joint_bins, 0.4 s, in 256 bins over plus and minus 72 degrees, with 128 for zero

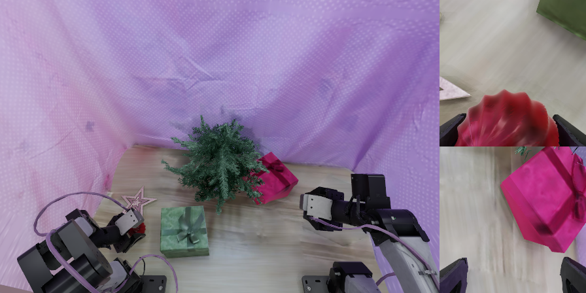R joints 0 42 41 -56 -29 -79, 192 -227 189, 48 49 -72, 87 -16 47, 63. L joints 46 75 23 -39 40 98, 179 337 33, 45 -46 -77, -77 -63 -7, 59. Camera -101 19 828, 64 3 -77, 1 -100 -3

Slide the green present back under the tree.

128 128 128 128 128 128 178 128 128 128 128 128 128 234
